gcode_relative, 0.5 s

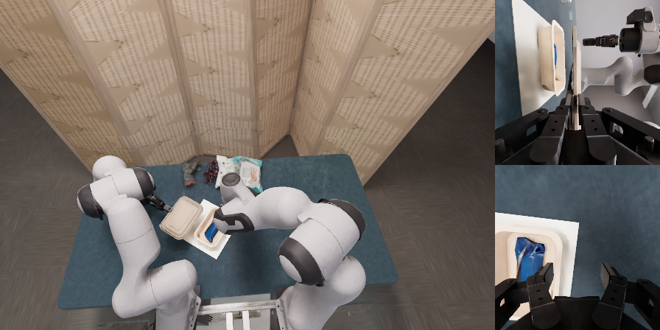R 330 26 118, -3 -1 -100, -36 -93 2, 57. L 370 343 113, -39 -91 -11, -4 -11 99, 7. Camera -128 -32 1223, 57 1 -82, 2 -100 1

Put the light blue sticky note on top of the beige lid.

T1 G91 G1 X4.2 Y-55.4 Z-3.5 A0.3 B-0.1 C3.2 S57.3
T2 G91 G1 X-3.2 Y-27.7 Z-0.4 A0.1 B0.0 C0.2 S0.0
